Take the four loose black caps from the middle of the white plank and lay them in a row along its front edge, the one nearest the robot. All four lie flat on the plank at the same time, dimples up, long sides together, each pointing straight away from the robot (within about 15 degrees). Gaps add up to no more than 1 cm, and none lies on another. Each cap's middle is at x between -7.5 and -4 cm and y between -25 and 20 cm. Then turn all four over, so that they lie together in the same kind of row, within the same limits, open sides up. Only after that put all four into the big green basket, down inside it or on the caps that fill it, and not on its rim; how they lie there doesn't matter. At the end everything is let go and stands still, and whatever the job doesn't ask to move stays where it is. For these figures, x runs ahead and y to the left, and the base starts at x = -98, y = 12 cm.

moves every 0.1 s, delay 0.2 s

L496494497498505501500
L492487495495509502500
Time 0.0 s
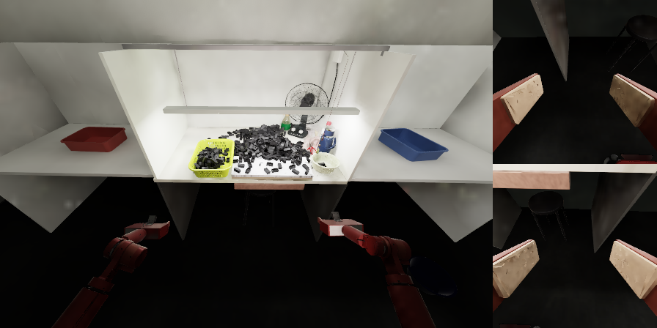C537 R599676371498565576600500503074e605642246 L398681369499569572600501500074e391641245 E500538

L483478490491515504500
L479471486488521505500
L475467484487523506500
L473464483487525507500
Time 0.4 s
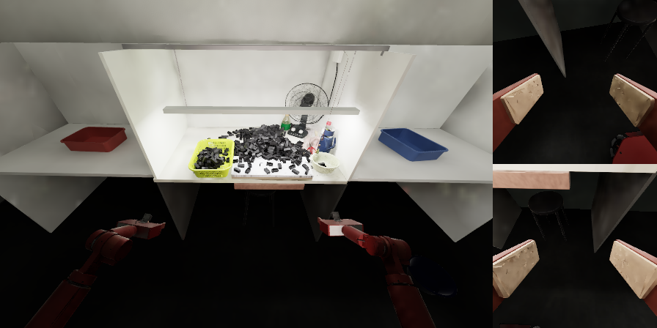C537 R599676371498565576600500503074e605642246 L394674364509577564598506480074e380637249 E500538

L472463483486525506500
L472463483485524506500
L474465484487523506500
L476466485488522506500
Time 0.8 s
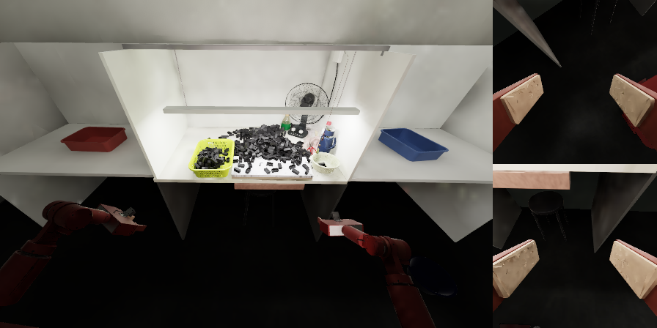C537 R599676371498565576600500503074e605642246 L383660356521590539581506442074e360623261 E500538

L482474490491516504500
L488480495494510502500
L494491497497505501500
L499496501
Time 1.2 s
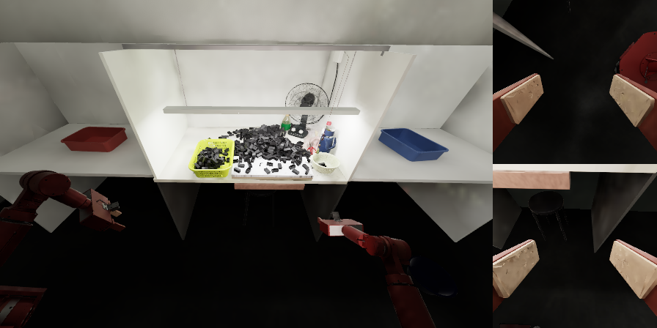C537 R599676371498565576600500503074e605642246 L374649350522596518560501420074e353610273 E500538

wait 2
B504498494
B509495489
B513493485
B516491482
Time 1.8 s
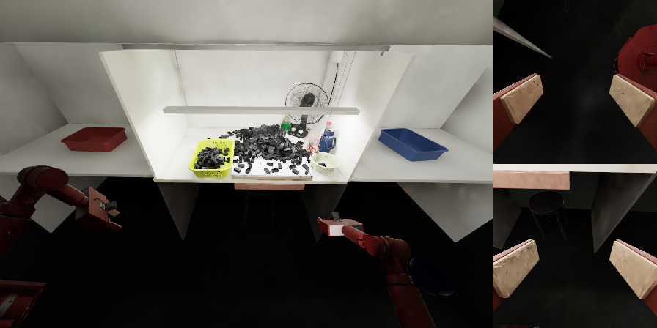C537 R600676371498565576600500503074e606642246 L373647350522596516558500418074e353608275 E500538

B516490481
B516490481
B516490481
B516490481
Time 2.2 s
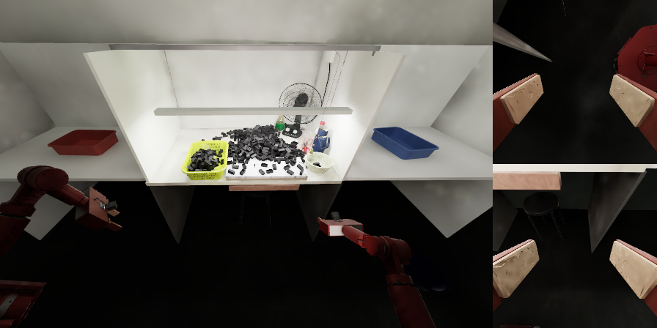C538 R600678370497565576600500503074e607644245 L374649347522596516558500419074e354610272 E500538

B517490481
B517490481
B517490481
B517490481
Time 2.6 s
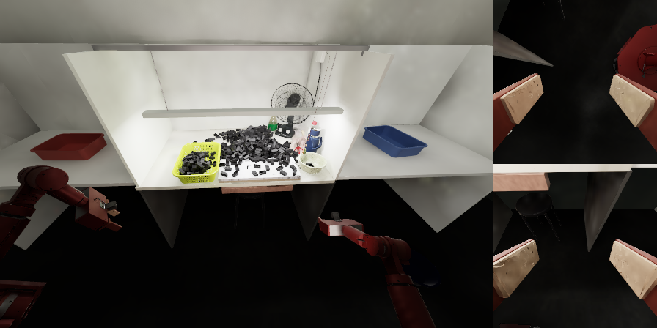C538 R598679369498565576600500502074e604644243 L372649349522596516557500418074e352610273 E500538

B516491482
B516491481
B516491481
B516490481
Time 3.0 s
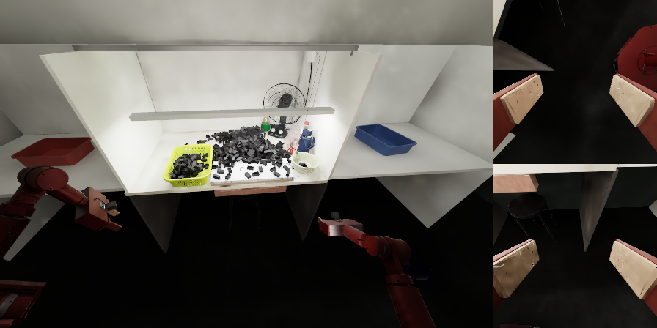C538 R600678369497565576600500504074e607644243 L374649345522596516559500419074e355610269 E500538

B517490481
B517490481
B517490481
B517490481
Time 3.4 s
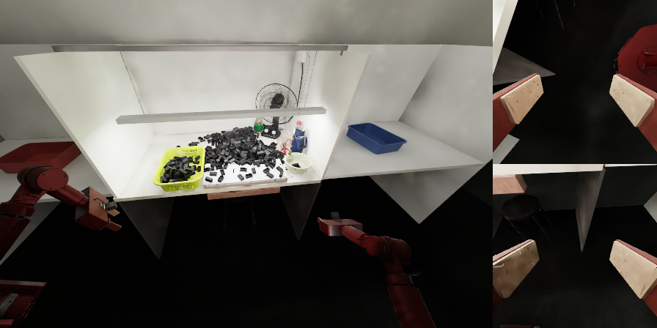C537 R602676369498565576600500502074e608641244 L376647350522596515557500418074e355608274 E500538

B516490481
B516490481
B516491481
B516491481
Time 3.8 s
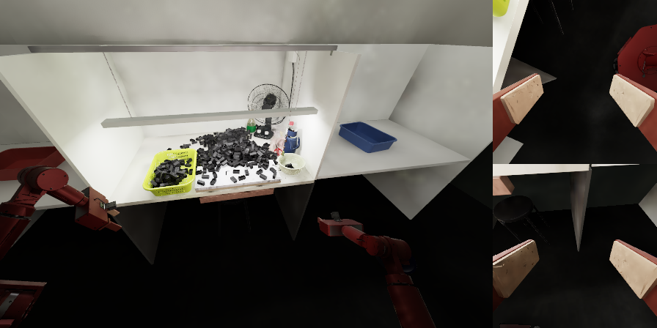C538 R597679367499565576600500502074e602645241 L370650347522596515557500418074e350611272 E500538

B517491482
B517490481
B517490481
B517490481
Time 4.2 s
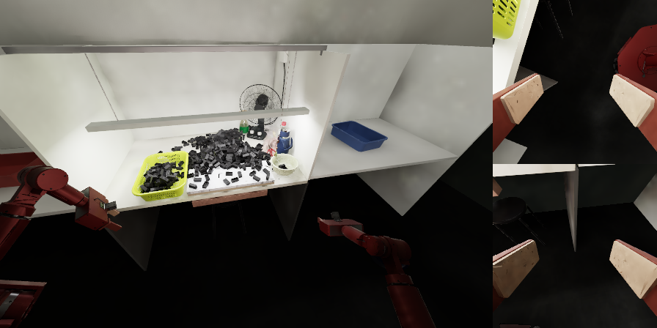C537 R599678371498565576600500503074e606643245 L373649349522596516558500418074e353610274 E500538

B517490481
B516490481
B516490481
B516491481
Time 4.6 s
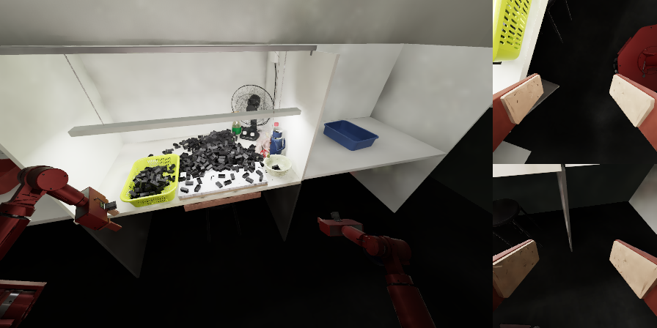C539 R598680367498565576600500503074e604645241 L371651346522596516558500418074e351612270 E500538

B517491482
B517491482
B517490481
B517490481
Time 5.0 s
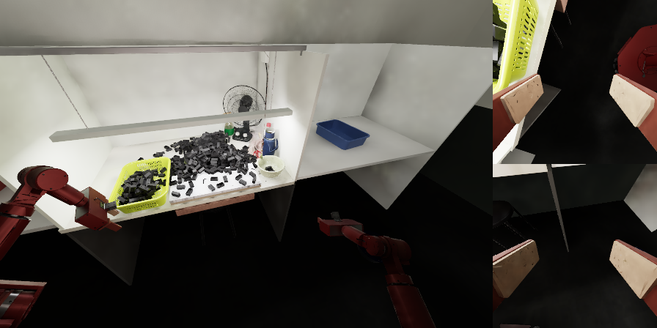C538 R598681373497565576600500504074e605646247 L372652349522596516558500419074e352613274 E500538

B517490481
B517490481
B516491481
B516491481
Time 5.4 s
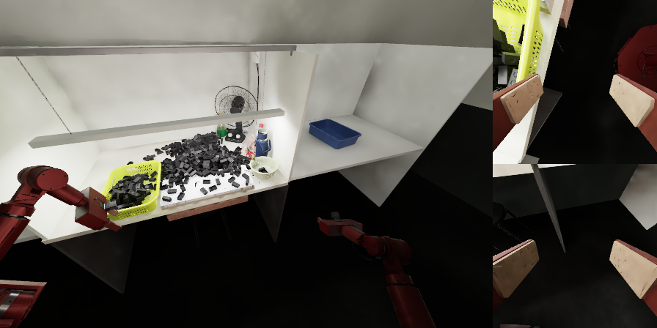C537 R602677371497565576600500503074e609642246 L376648348522596516558500419074e356609273 E500538

B516491481
B517491481
B517490481
B517490481
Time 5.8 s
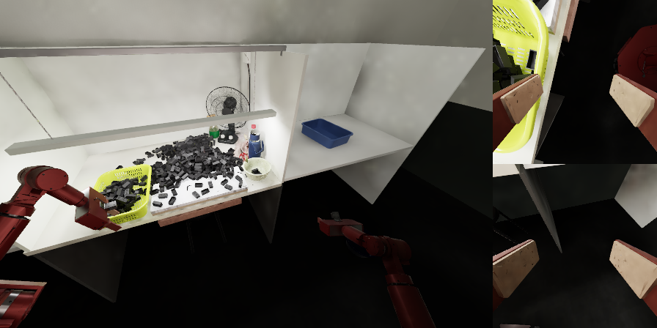C537 R598676371498565576600500502074e603641245 L372646350522596515557500418074e351607275 E500538

B517490481
B517490481
B517491481
B517491481
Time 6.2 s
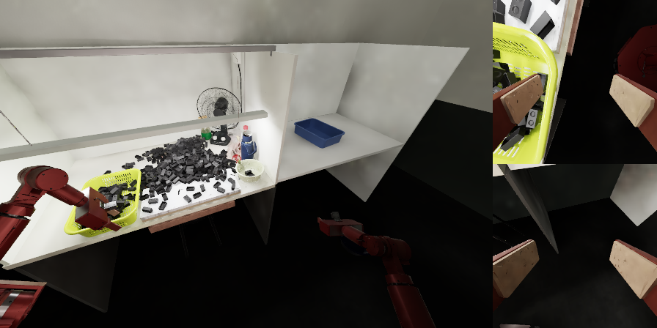C538 R599678369498565576600500503074e606643243 L373648347522596516558500419074e353609271 E500538

B517491481
B517491481
B517490481
B517490481
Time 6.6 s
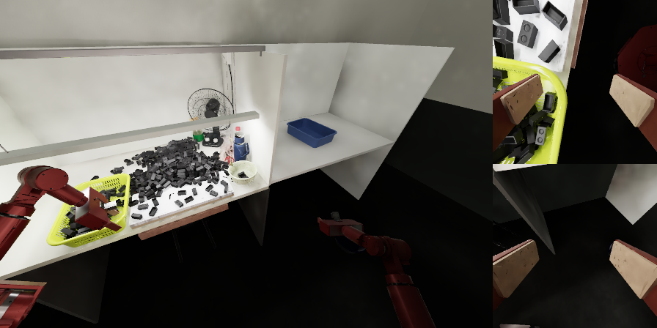C538 R600680368498565576600500502074e605645242 L374650347522596515557500418074e353611272 E500538

B516490482
B516491482
B516491481
B517491481
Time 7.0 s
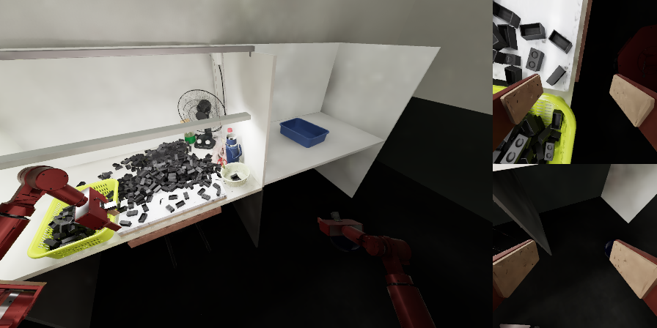C538 R598679369497565576600500503074e605644244 L372650347522596516558500419074e352611271 E500538

B517491481
B517490481
B517490481
B517490481
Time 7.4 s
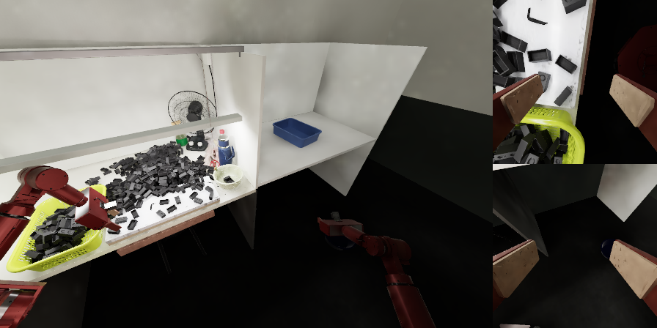C539 R598681368498565576600500502074e604646242 L372651347522596516557500418074e352612271 E500538

B517491481
B517491481
B517491481
B517491481
